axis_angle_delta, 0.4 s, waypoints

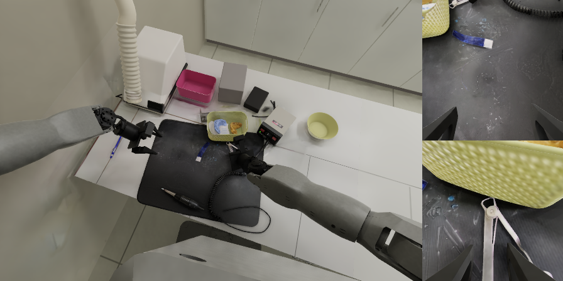R 484 42 17, 52 44 -73, 56 -83 -10, 33. L 404 342 134, 4 -69 -73, -100 -6 0, 72. Base. Head 14 66. Camera 145 72 878, 40 9 -91, 23 -97 1

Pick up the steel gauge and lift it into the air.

right position: 0.0 0.0 0.0; rotation: 0.73 -0.12 -0.68 0.2; gripper: 3.0
left position: 0.0 0.0 0.0; gripper: 7.3
base: 0.0 0.0 0.0
